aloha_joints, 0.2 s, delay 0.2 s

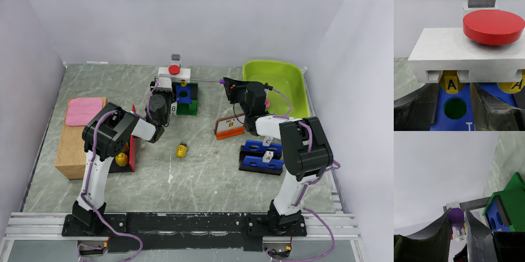R joints 15 105 52 40 3 93, 500 -149 179, 96 20 -21, -22 1 -98, 16. L joints -31 127 61 71 -27 3, 527 89 132, 99 -6 9, -6 -100 -1, 44. Camera -178 0 946, 51 -3 -86, -1 -100 4
[-0.535, 2.209, 1.073, 1.239, -0.464, 0.060, 0.48, 0.257, 1.835, 0.913, 0.695, 0.045, 1.630, 0.18]

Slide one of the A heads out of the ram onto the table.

[-0.553, 2.167, 1.001, 1.273, -0.483, 0.053, 0.00, 0.257, 1.835, 0.913, 0.695, 0.045, 1.630, 0.10]
